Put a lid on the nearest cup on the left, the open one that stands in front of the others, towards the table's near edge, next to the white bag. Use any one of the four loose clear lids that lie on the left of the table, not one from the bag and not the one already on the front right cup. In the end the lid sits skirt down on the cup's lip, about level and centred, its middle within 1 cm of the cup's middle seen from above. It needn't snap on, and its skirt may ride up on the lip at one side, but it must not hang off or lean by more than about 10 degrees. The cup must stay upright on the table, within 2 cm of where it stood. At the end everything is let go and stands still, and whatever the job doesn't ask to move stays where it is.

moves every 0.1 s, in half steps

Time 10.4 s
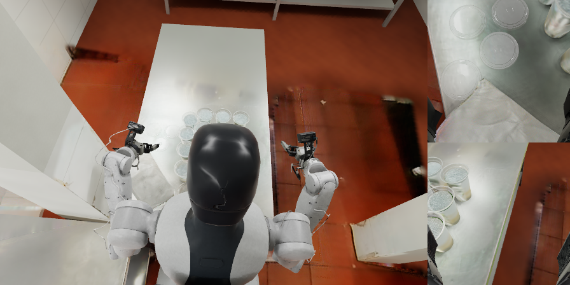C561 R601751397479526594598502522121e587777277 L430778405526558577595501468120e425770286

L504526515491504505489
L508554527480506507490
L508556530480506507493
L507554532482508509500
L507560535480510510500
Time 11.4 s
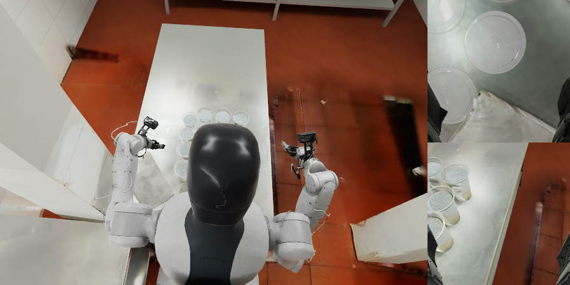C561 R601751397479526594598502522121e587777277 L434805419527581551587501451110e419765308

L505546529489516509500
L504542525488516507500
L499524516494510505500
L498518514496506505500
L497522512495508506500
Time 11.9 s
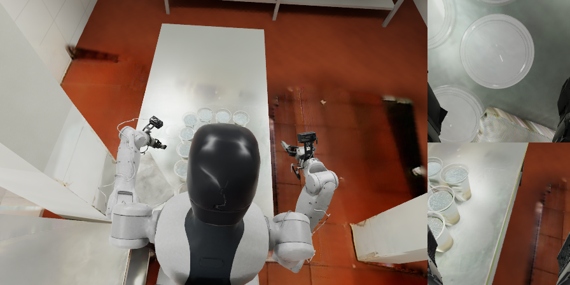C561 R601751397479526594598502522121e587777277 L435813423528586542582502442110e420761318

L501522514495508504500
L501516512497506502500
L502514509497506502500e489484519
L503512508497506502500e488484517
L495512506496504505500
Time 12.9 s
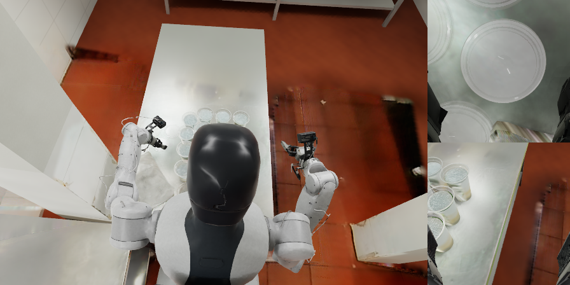C561 R601751397479526594598502522121e587777277 L436819427527589536577502436110e420757325

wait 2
L502514499495502504500
L502526496492502506500
L502528496494500505500
L502516499
L502512499497500502500
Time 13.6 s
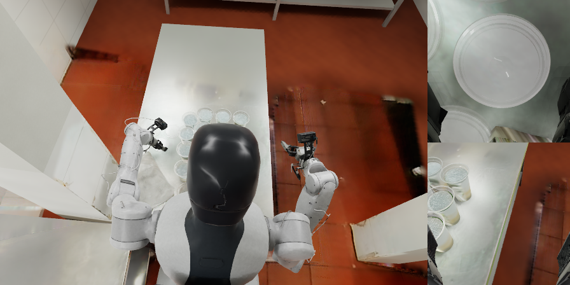C561 R601751397479526594598502522121e587777277 L435824426524591532577502436110e421756327

L502512499497500502500
L503514498495500504500e496492508
L502510499e492492506
L493508500
L487510500497498502500
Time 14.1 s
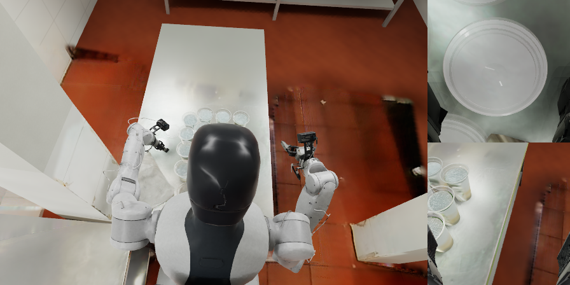C561 R601751397479526594598502522121e587777277 L437826425523593530576502435110e421755329

L490512497495498504500
L494506499
hold
hold
hold
L501500502500500500494
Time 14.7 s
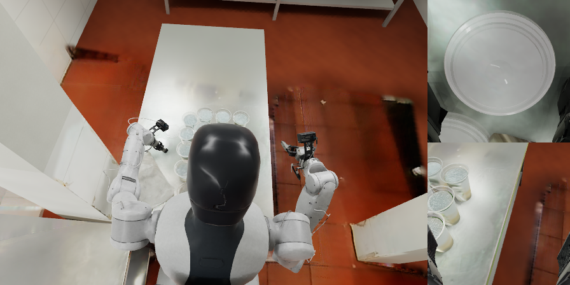C561 R601751397479526594598502522121e587777277 L435828425522593528577502436109e422754330

L501500502500500500494
L500500500500500500488
L500500500500500500488
L500500500500500500488
L500500500500500500488
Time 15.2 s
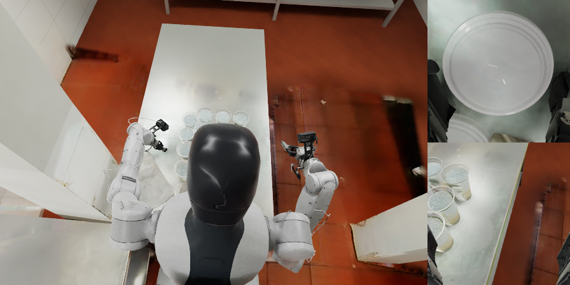C561 R601751397479526594598502522121e587777277 L436827425522593528577502436094e422754330

L500500500500500500488
L500500500500500500488
L500500500500500500494
L500500500500500500494
L500500500500500500494
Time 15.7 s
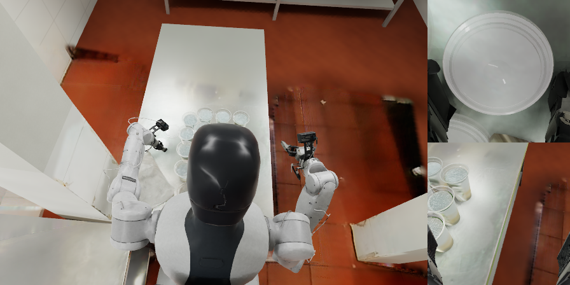C561 R601751397479526594598502522121e587777277 L436827425522593528577502436094e421755329

L500500500500500500504
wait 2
L505478494506492495500
L509456485513486490500
L506438478519482488500
L500428474521480489500
L512418466523480487500
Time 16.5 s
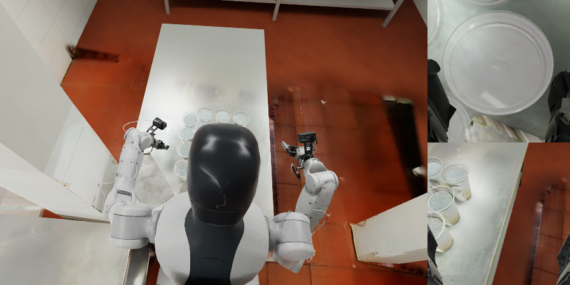C561 R601751397479526594598502522121e587777277 L440814422526586544585502448094e417761315

L517410457523480487500
L526410445521488489500
L531414438521492491500
L538426428516500495500
L547436421512508496500
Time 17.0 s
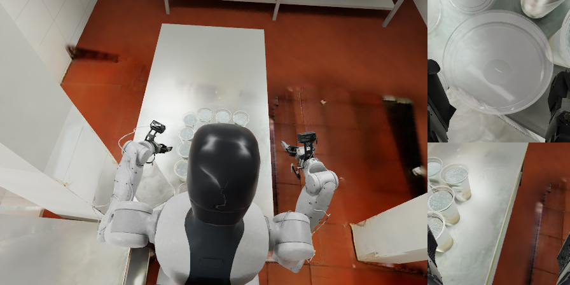C561 R601751397479526594598502522121e587777277 L448793407529574560589502455094e415765295

L547456426508514497500
L541474435505516496500
L538484438503518498500
L521490461503510500500e480488470
L521496461503514500500e476484473
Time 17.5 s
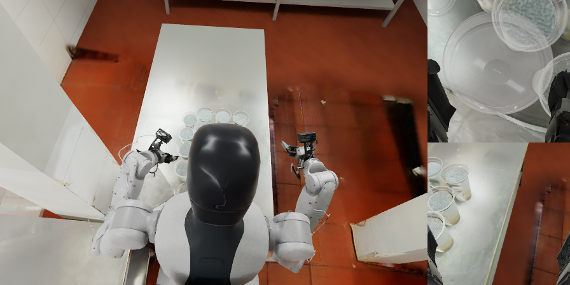C561 R601751397479526594598502522121e587777277 L458787393539571559583501444094e413764283

L533500447501522502500
L538502438501524502500
L537502436501524502500
L537504434500526500500
L535504438500526500500
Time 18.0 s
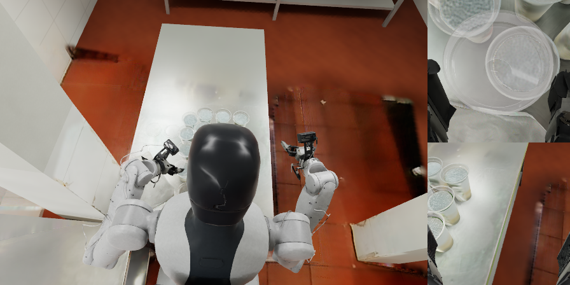C561 R601751397479526594598502522121e587777277 L468787378551570551569502428093e409761275

L531504436500526503500
L530506431498526504500
L528506435495524504500
L527508434496524505500
L523510432498526507500
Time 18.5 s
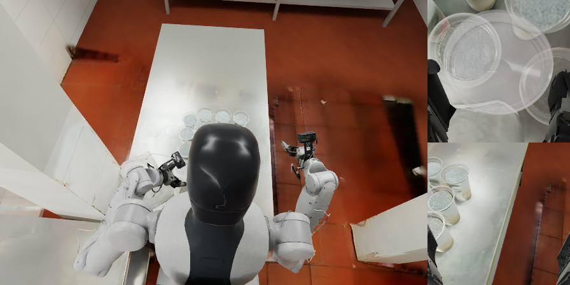C561 R601751397479526594598502522121e587777277 L475788362558572537552502415093e405757269

L520510437496524505500
L511506461498514504500
L511504469498512504500
L510504467498512504500
L508504468498512504500
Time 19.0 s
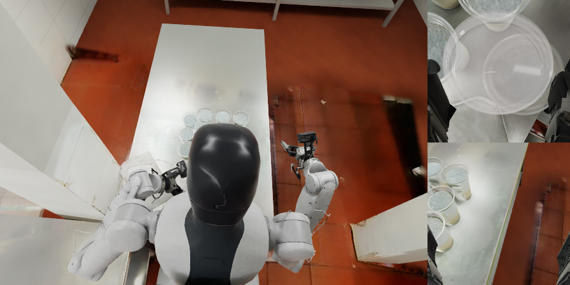C561 R601751397479526594598502522121e587777277 L479790353560575529542502409093e403754267

L506504472498510504500
L506504478500508503500
L504504482500508503500
L504502482500508503500
L504502482500508503500
